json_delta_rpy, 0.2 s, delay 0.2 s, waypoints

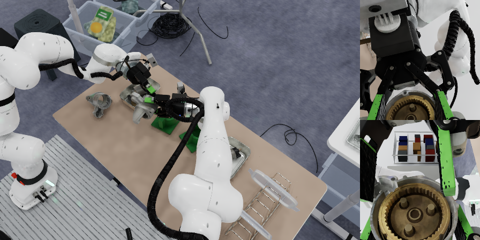R 479 135 220, -56 83 -1, 4 2 -100, 77. L 537 143 231, -20 -98 0, -25 5 97, 59. Camera -37 -475 1303, 42 35 -83, 64 -77 0

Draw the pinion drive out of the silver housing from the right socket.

{"right": {"position": {"x": 0.3, "y": -1.2, "z": 10.5}, "rotation": {"roll": -2.0, "pitch": 10.3, "yaw": -0.2}, "grip": 0.40}, "left": {"position": {"x": -10.2, "y": -6.3, "z": 0.5}, "rotation": {"roll": -1.4, "pitch": 9.1, "yaw": 0.3}}}
